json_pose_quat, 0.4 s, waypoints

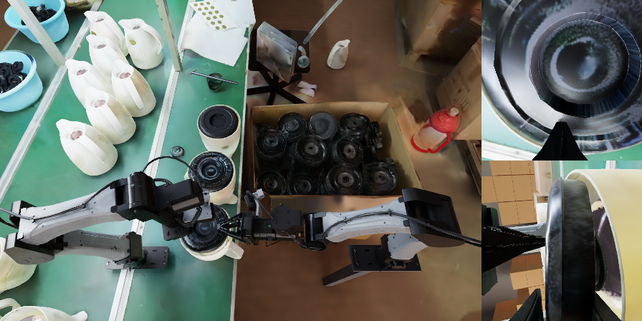R 43 104 214, 9 97 -22, -2 -22 -98, 30. L 53 205 215, 5 -19 -98, -97 -26 0, 0. Camera -162 43 950, 49 2 -87, 0 -100 -2
{"right": {"position": [0.043, 0.104, 0.214], "rotation": [0.624, -0.780, 0.037, -0.029], "gripper": 0.030}, "left": {"position": [0.053, 0.205, 0.215], "rotation": [0.062, 0.790, -0.605, 0.079], "gripper": 0.000}}

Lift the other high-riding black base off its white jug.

{"right": {"position": [0.044, 0.104, 0.216], "rotation": [0.627, -0.777, 0.038, -0.028], "gripper": 0.008}, "left": {"position": [0.052, 0.206, 0.215], "rotation": [0.063, 0.790, -0.604, 0.079]}}
